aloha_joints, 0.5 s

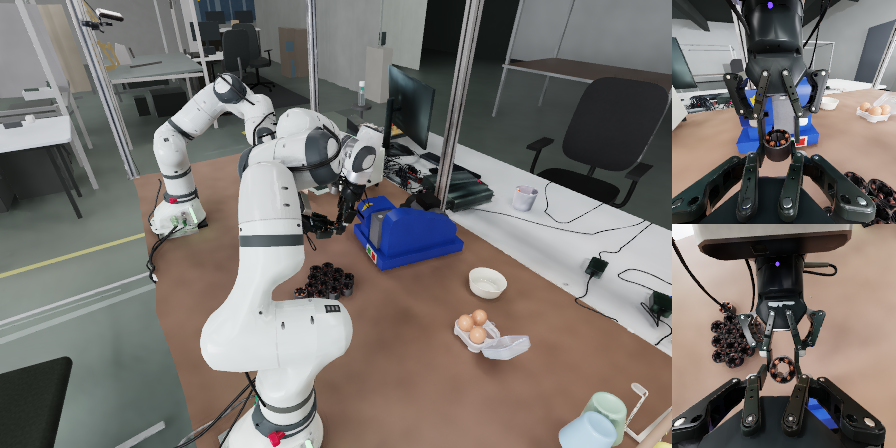R joints 67 38 -30 -86 35 107 -135, 439 -29 152, -29 9 -95, 32 95 -1, 50. L joints -9 52 -58 -125 143 98 -133, 430 -23 132, 91 -30 -29, -32 -95 0, 43. Camera -126 -927 853, 43 71 -55, 86 -52 0
[-0.153, 0.905, -1.010, -2.181, 2.492, 1.715, -2.319, 0.49, 1.162, 0.664, -0.532, -1.507, 0.602, 1.875, -2.353, 0.57]

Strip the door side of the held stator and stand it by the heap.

[-0.153, 0.905, -1.010, -2.180, 2.492, 1.716, -2.313, 0.04, 1.168, 0.662, -0.528, -1.520, 0.607, 1.895, -2.355, 0.12]
